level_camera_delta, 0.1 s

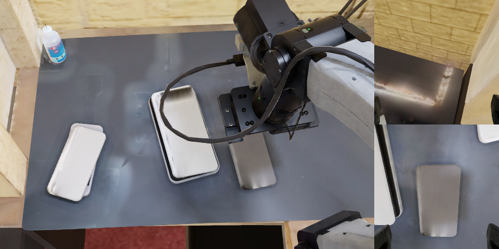R 130 630 285, -5 99 11, 97 2 22, 82. L -350 408 161, -29 56 78, 93 -2 36, 98. Camera 721, 4 91 41, 100 -4 0

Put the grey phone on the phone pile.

R505519490494500498499 L500500500500500500500
